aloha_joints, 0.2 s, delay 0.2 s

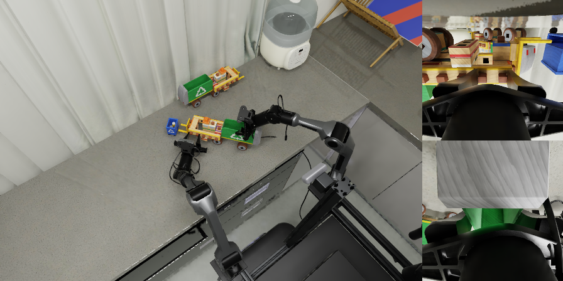R joints 24 102 -85 9 40 -17, 426 -81 139, 47 39 -79, -63 78 1, 58. L joints -6 133 -80 53 -57 -32, 552 101 71, 63 -78 -2, 78 63 0, 45. Camera -135 486 1302, 43 -30 -85, -58 -81 0
[-0.105, 2.326, -1.403, 0.925, -0.998, -0.562, 0.53, 0.424, 1.773, -1.476, 0.149, 0.706, -0.297, 0.68]

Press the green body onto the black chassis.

[-0.115, 2.312, -1.382, 0.903, -1.016, -0.547, 0.00, 0.417, 1.715, -1.443, 0.154, 0.705, -0.307, 0.20]
